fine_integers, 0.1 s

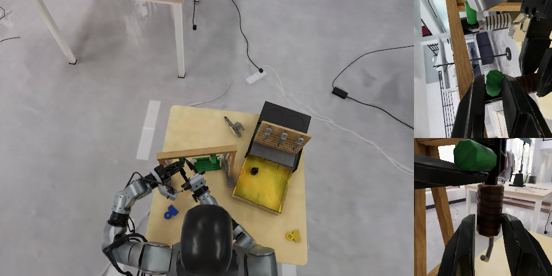R 321 112 159, 77 60 24, 61 -79 0, 21. L 298 110 209, 63 -75 -21, -3 25 -97, 14. Camera 9 22 1073, 42 1 -91, 7 -100 2
32105,11153,15892,-15891,-5444,-20193,2129,29761,11049,20947,-5786,20353,-15551,1414

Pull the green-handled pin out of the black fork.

32090,11169,15887,-15890,-5447,-20192,0,29381,11027,20848,-5841,20391,-15507,0
